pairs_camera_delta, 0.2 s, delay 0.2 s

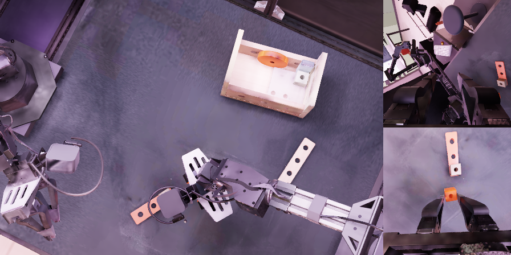R 10 138 1145, -24 24 94, -47 -88 10, 28. L -248 173 924, 43 77 47, -1 -52 85, 35. Camera 1212, 0 -18 -98

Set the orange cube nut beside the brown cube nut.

R: position x=+1 y=+4 z=+16 rotation rx=+0.0 ry=+0.0 rz=-0.2 grip=-10 | L: position x=+0 y=+0 z=+0 grip=-1
